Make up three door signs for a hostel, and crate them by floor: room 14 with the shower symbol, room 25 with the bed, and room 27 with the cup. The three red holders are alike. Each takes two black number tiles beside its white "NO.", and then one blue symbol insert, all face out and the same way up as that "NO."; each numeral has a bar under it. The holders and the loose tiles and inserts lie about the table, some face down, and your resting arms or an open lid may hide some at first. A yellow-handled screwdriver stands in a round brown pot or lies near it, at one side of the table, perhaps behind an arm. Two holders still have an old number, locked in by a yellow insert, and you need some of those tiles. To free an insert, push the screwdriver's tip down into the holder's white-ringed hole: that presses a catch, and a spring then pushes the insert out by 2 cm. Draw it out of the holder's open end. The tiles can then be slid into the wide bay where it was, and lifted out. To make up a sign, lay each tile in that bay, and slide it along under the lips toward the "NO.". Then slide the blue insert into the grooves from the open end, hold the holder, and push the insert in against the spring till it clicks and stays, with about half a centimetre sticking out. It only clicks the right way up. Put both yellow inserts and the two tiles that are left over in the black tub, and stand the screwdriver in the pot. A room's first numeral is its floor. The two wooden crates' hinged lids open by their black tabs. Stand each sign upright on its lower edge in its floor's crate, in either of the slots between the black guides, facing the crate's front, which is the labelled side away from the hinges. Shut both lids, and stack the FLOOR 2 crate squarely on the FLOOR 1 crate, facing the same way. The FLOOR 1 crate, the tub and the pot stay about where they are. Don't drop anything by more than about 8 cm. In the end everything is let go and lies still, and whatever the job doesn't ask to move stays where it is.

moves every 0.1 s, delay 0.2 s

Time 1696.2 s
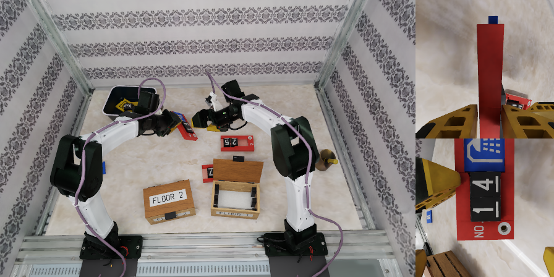C556 R487691387421561503557573538091 L466695395550572548567432531016

R495513494496500498500
R496513494495500498500
R498513496495501498500
R498513496495501498500
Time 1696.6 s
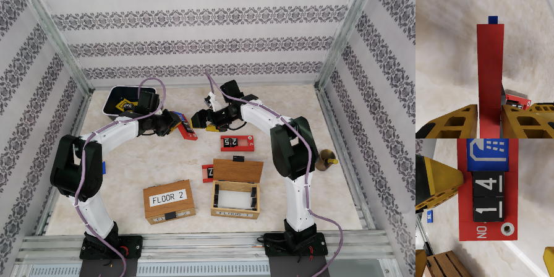C556 R486691386421561503557573538091 L466694395551572548567432530016

R498513496495501498500
R498513496496501498500
R499513496496501498500
R500513497496501498500
R501512499497501498500
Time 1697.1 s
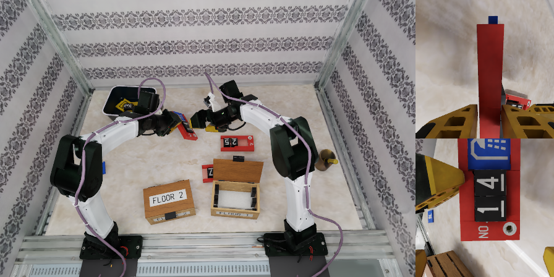C556 R486691386421561502557573537091 L466694395551572548567432530016

R502510500
R501510500
R501509500
R501508501
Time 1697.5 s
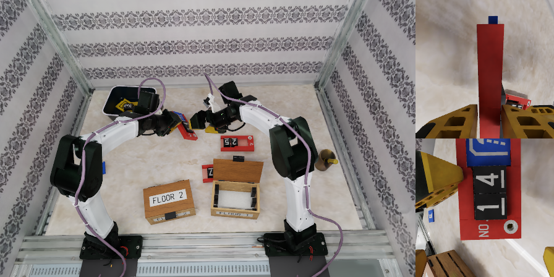C556 R486692385421561502557574536091 L466694395551572548567432530016

R501505501
R501502501
hold
hold
